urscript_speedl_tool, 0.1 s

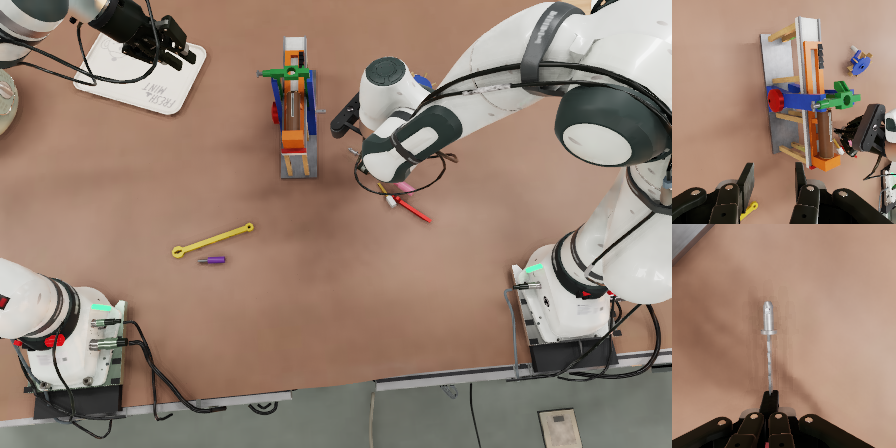R 88 1058 517, 2 100 -3, 62 1 78, 3. L -302 784 612, 56 83 -1, 83 -56 -8, 38. Camera 1088, -1 94 33, 100 1 0

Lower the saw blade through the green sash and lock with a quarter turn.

speedl(in_tool([-0.036, 0.010, -0.053, 0.07, -0.03, 0.13]), a=5) # right
rq_move(255) # right
speedl(in_tool([0.048, 0.128, 0.009, 0.17, -0.12, 0.35]), a=5) # left
rq_move(146) # left
